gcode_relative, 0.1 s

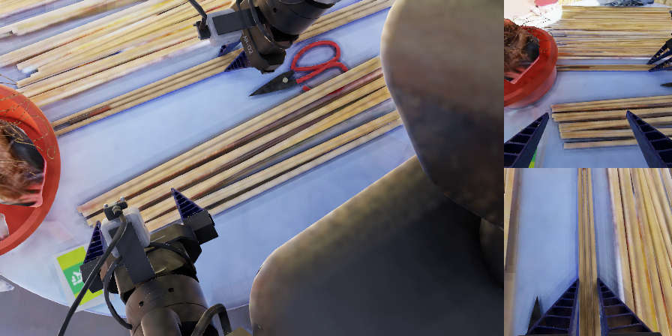R 396 -17 12, 14 60 -79, 98 -22 1, 25. L 247 215 145, 81 -14 -57, -17 -99 0, 103. Camera 86 143 961, 15 -10 -98, -56 -83 0

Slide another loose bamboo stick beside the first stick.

T1 G91 G1 X-3.7 Y-15.3 Z0.6 A0.0 B0.0 C0.0 S0.0
